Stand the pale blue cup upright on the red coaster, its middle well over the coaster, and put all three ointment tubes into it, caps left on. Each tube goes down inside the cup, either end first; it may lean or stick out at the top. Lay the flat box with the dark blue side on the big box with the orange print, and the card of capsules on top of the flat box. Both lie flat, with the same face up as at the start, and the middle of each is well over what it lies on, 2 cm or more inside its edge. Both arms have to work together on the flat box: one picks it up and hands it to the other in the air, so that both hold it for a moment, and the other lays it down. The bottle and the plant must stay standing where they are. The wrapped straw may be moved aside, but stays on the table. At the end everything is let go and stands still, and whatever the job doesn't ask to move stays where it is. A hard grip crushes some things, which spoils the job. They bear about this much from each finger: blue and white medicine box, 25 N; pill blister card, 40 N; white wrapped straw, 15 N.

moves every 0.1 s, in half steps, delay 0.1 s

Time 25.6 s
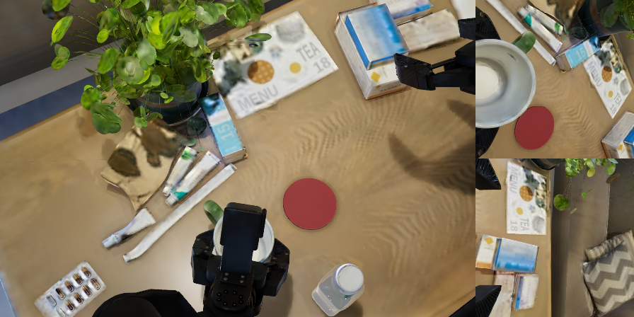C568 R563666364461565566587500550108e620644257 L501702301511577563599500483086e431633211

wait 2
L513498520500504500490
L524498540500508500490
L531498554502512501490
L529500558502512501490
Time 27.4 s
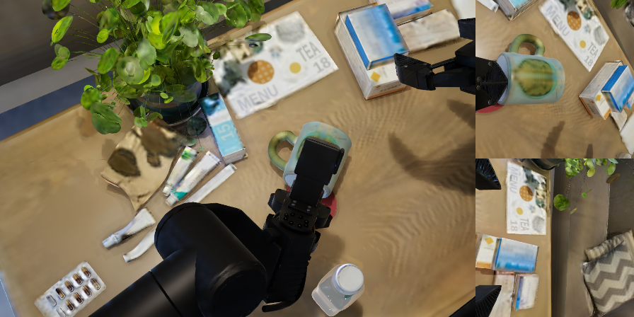C568 R563666364461565566587500550108e620644257 L526700320525576560592500462000e446635233

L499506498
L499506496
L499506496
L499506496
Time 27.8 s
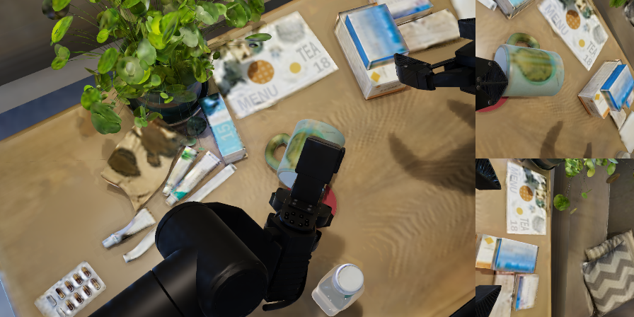C568 R563666364461565566587500550108e620644257 L527700321525575561592499462000e446635233

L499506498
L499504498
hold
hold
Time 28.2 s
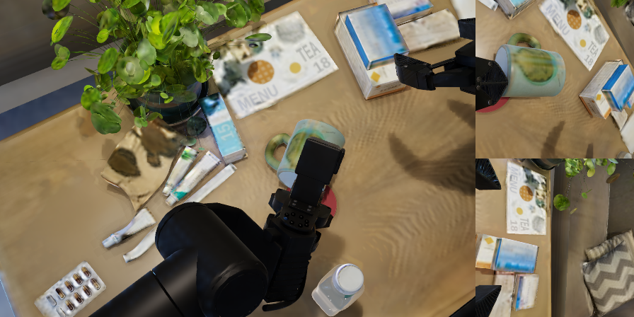C568 R563666364461565566587500550108e619645257 L527701320525576560592500462000e446635233

hold
R493506494494504500500 L492482483500500500514
R487514488487508503500 L486464469500500500506
R473520484477514508500 L470456467500500500506
R468524481471518508500e454512554 L457456467
R469524485469518508500 L440470477504502499508
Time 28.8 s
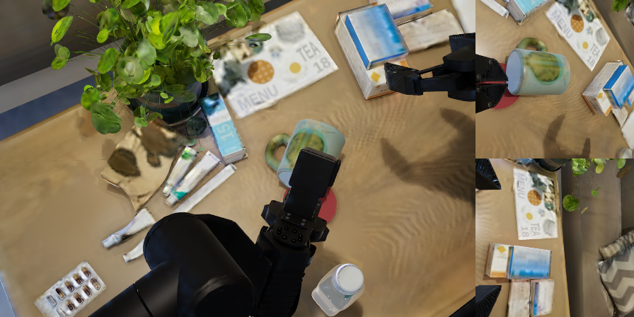C568 R559671360465573559590510542108e611648262 L521695313525576559592500461005e439633228

R470532479465520507500 L434484484504502499508
R464536473462522508500 L427492486502500501513
R458538472460522510500e523482529 L431492487502502499510
R459540470462520508500e542474526 L428492488504502499513e459480445
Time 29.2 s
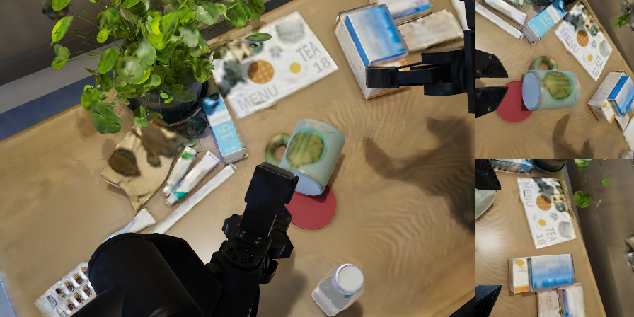C568 R554675357468582548594521526108e607648269 L510693309527576560591500459015e430629220

R473542470466516503500 L427494488504500499510e464480442
R466542466465516505500 L430494485502500499512
R466536474467518507500e506488522 L430494485502502499508
R462532473467518507500e512484524 L428494488504502501509
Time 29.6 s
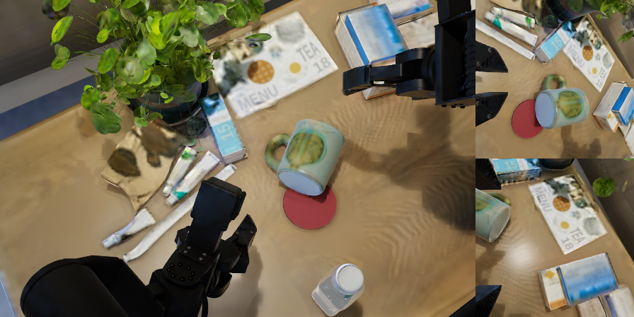C568 R548683351469590530595530506108e611645273 L496693305529574560591499458029e422624210

R472534474468516504500 L427494488504500501506
R466534472467516505500 L430494485502500499506
R464532473467518507500e493494519 L430496485502502501500
R462530473467520507500e500490521 L430496485
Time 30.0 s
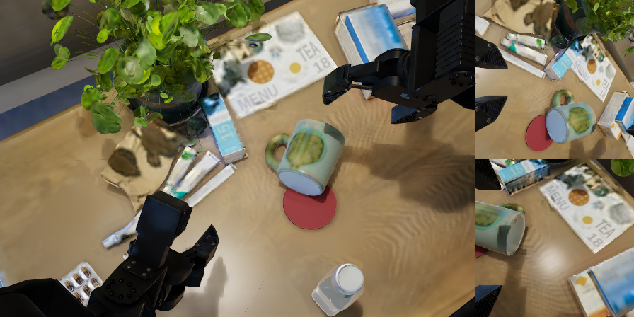C568 R542690345468594512593534486108e610644277 L482692302530573561590500456037e417617200

R470532475467518505500 L430498485502502501500e487474451
R466534474469516506500 L430498483e491476450
R465534476471516507500e491496516 L429498486502500499500
R475520485484508504500e511484520 L454496493
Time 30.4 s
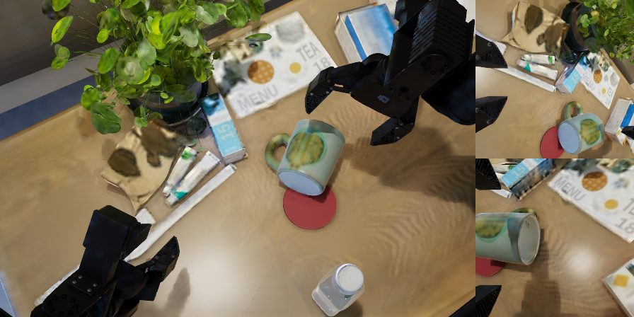C568 R535696340464593495588532465108e608644280 L469692298531572561589500454038e414612191

R491524495494502498500 L458498493
R487528496 L462496494
R483530493498502501500e509488513 L454498493502500501500
R485520494e519480520 L468498497
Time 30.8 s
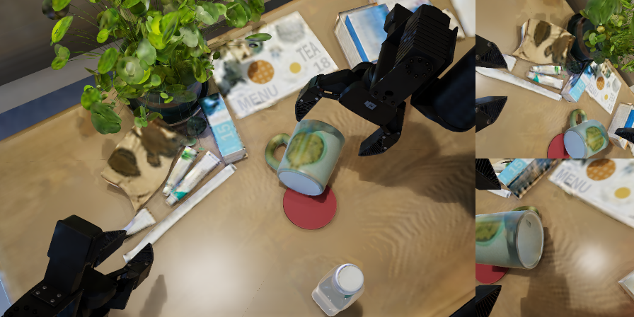C568 R531702338462592491586532460108e609642282 L460692296532572562589500454038e413608186

R501510498 L473498499
L478498498
L478496498
Re519476522 L482496499
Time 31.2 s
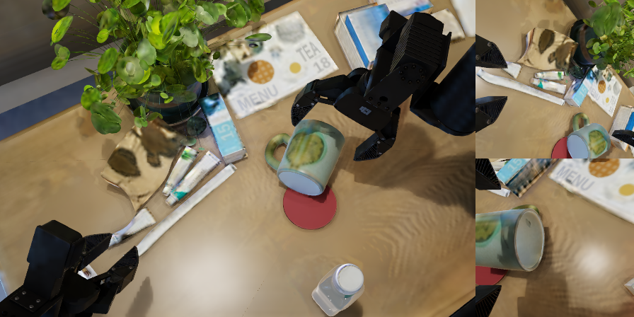C568 R531704338463592490586531460108e611640284 L457692295532572562589500454038e412606184

Re522472525 L483496501
R504500501 L483496501502500501500
R495500496 L483496501
L485498500
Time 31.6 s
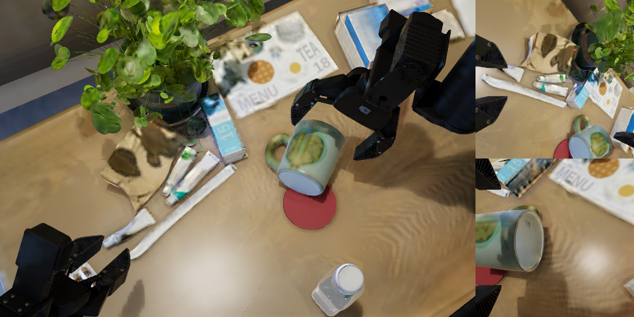C568 R531703338463592491587531461108e614637286 L454692294532572562589500454038e412605183

Re516478517 L491498502
Re514480516 L495498503
R503500503 L497496503
L497496503
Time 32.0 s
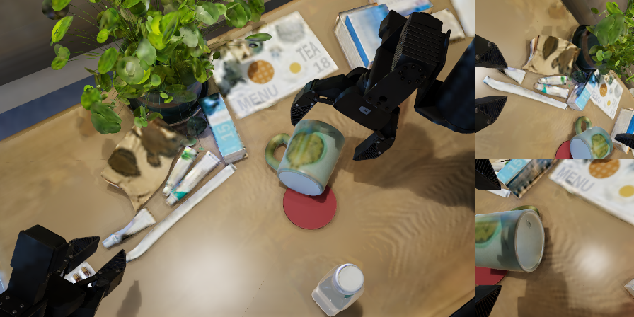C568 R531703338463592491587531461108e615635288 L453692294532572562589500454038e412605183

L497498503
hold
hold
hold
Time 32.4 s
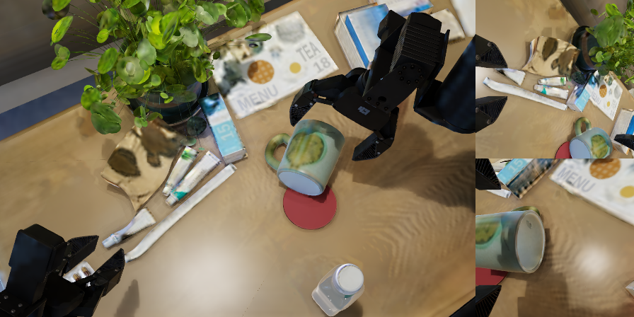C568 R531703338462592491587531461108e615635288 L452692294532571562589500454038e412605183

hold
hold
R494516498
R488530499498498499500
R485540494
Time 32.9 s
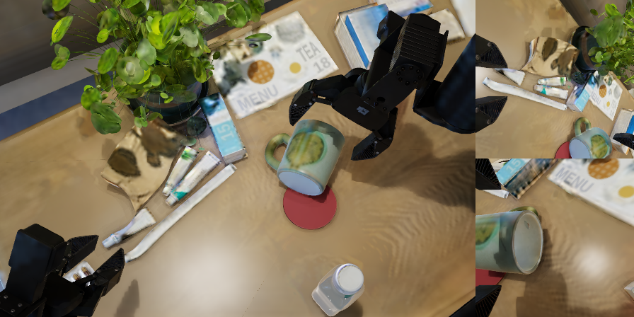C568 R530705338462592491586531461108e614635288 L452692294532571562589500454038e412605183

R482540497
R483540495498498501500
R483538493e481502509
R490524497498498499460e492498508
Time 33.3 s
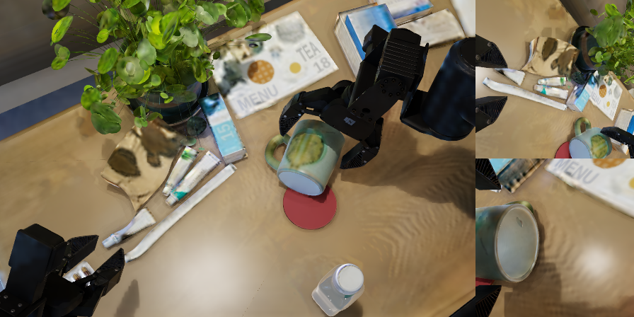C568 R527713338462592489587531461108e610637289 L452692294532571562589500454038e412605183

R498508499500500500460
R499500502500500500460
R501500498500500500460
R501500498500500500460
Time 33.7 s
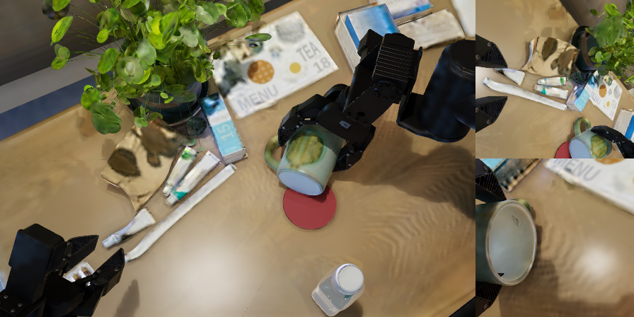C568 R526715338462592489587531461086e609637290 L452692294532571562589500454038e412605183

R501500498500500500460
R501500498500500500460
R500478500
R500456500
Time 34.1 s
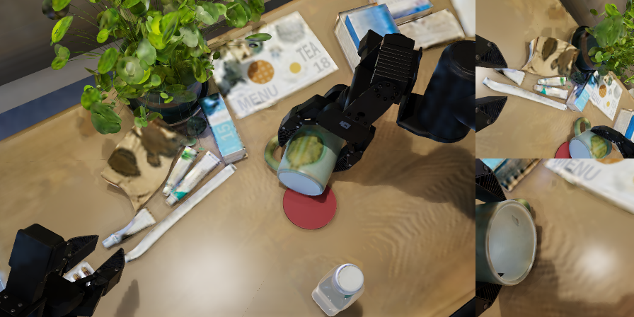C568 R526714337462592488587531461086e610637290 L452692294532571562589500454038e412605183

R499442504
R499440504
R499464504
R499486504
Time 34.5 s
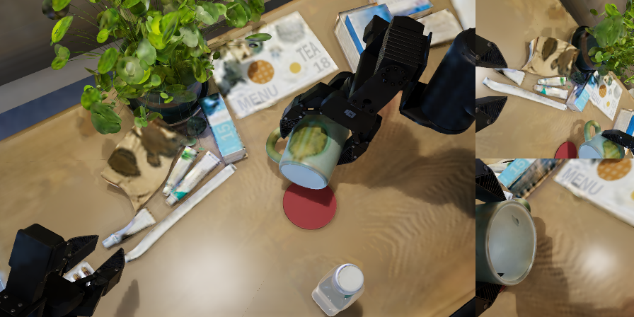C568 R526705337462592488587531461086e612635290 L452692294532571562589500454038e412605183

hold
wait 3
R498498499505494504490
R499498496513490506490
R500498492523484508490
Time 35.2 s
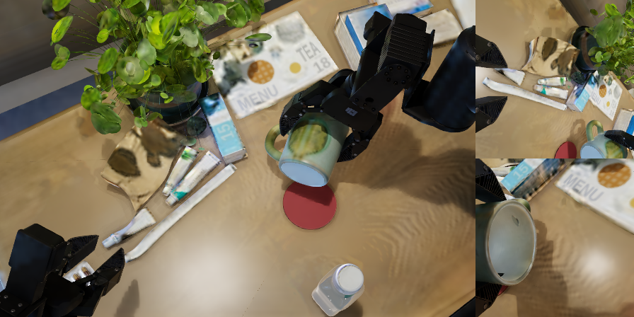C568 R526704337460591491587535466086e614634289 L452692294532571562589500454038e412605183

R499498487526478511490
R500498485528476512490
R502498486528476512490
R500498484528476512490
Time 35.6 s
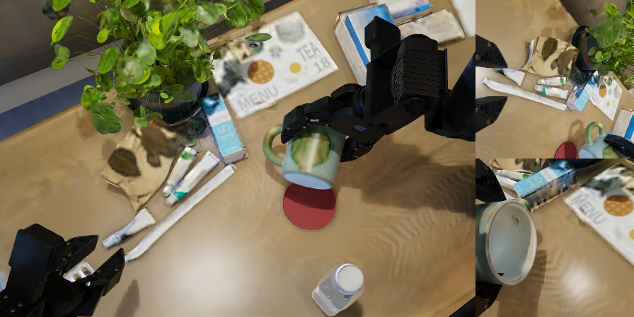C568 R525703336454589502588546485086e620632287 L452692294532571562589500454038e412605183

R502500484528476510490
R500500484528476512490
R500498484528476512490
R503498482526478509490
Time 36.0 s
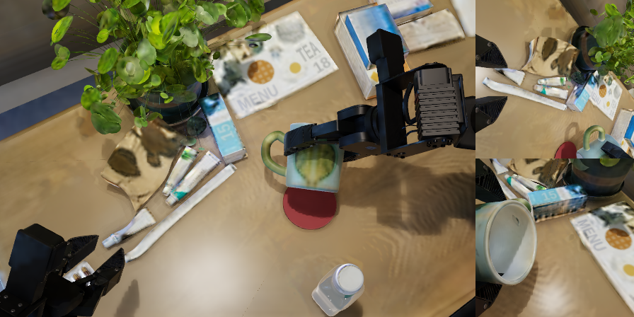C568 R525702334445583512583554511086e627629283 L452692294532571562589500454038e412605183

R501498482526476511490
R500500484528476512490
R502500484528478512490
R501498482528478512490
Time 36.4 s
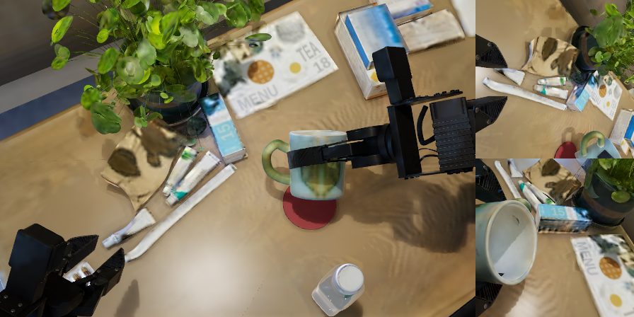C568 R524701332435574518575556536086e633625280 L452692294532571562589500454038e412605183

R501500482528478512490
R500500484528478512490
R501502482526476511490
R502502480526476511490
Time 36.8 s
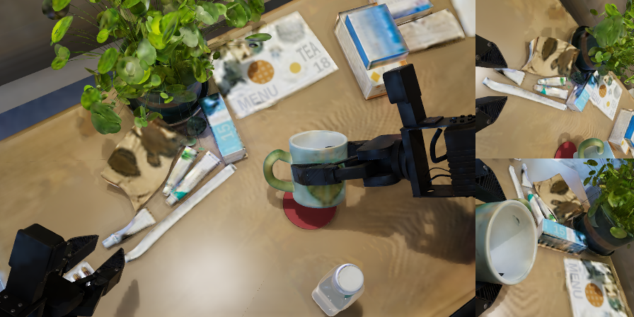C568 R524700329424562522560551562086e638622276 L452692294532571562589500454038e412605183

R502502484526478511490
R503504482526478509490
R502504484528478510490e503510474
R502504484528478512490e499516473
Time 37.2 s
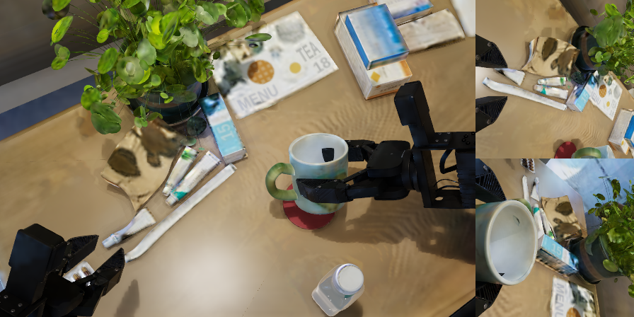C568 R523699327417552520546542578086e639622273 L452692294532571562589500454038e412605183

R502502486525480513490
R502502486526480511490
R500504485528478512490
R500504485528478512490
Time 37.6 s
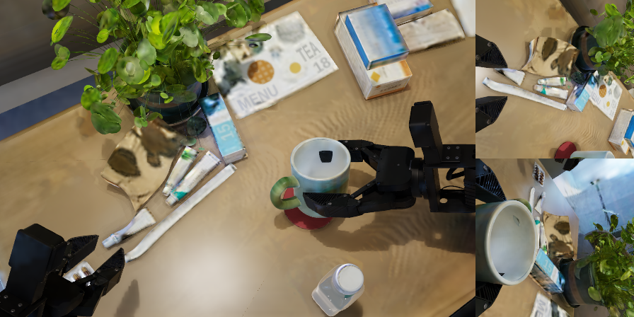C568 R523698323409539515526525593086e638625269 L452692294532571562589500454038e412605183

R499502489528478512490
R498500491528478512490
R498500491528478512490
R497510495520486510490
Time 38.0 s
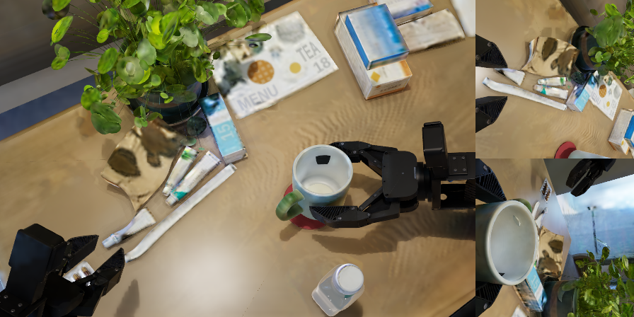C568 R523698321404529506508507599086e634631267 L452692294532571562589500454038e412605183

R498520499512492508490
R499522498507494504490
R498512501
R498508501
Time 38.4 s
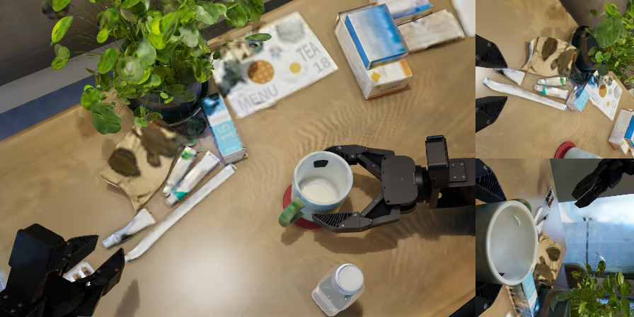C568 R523701320403525503504501600086e630635267 L452692294532571562589500454038e412605183

R498510499
R499514498
R498512499
R498512499
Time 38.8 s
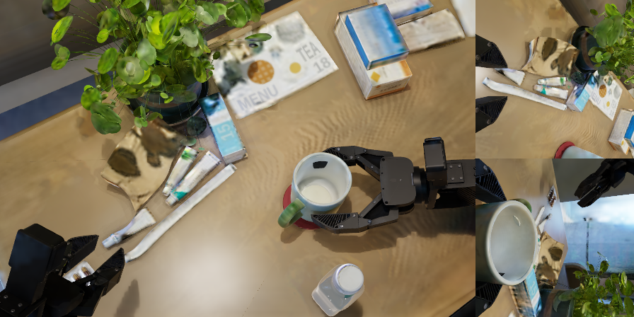C568 R523703320403525503504501600086e628637267 L452692294532571562589500454038e412605183

R498508499502500501523e488512490
R499504498502500501523e492508492
R500500500499500502521
R501504498498500499511
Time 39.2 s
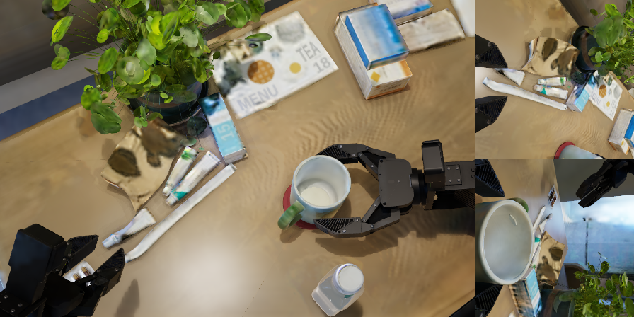C568 R523704320403525503503500600105e626638266 L452692294532571562589500454038e412605183

hold
hold
hold
hold
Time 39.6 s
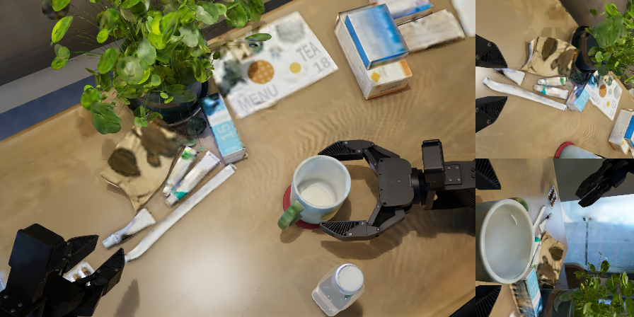C568 R523704320403525503504500600108e627638266 L452692294532571562589500454038e412605183

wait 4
R521488500 L499506504499508502500
R540474499 L497512510496514505500
R556464501 L493522517492520508500
R558462500 L492530521489526509500
R559460510499506496500 L489532524489528511495
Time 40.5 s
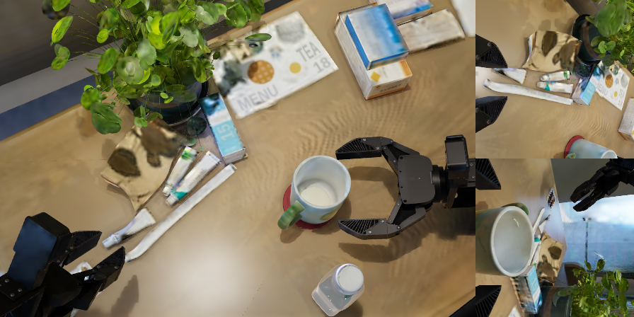C568 R531700320403525503504501600108e633632266 L452695296537575555582502443038e412607188

R557456520498514493500 L487532523489528511495
R536470514499510496500 L491518516492516506500
R525476522496516493500e530458496 L491520516492518506500
R526470542493528490500 L491530518489526509500
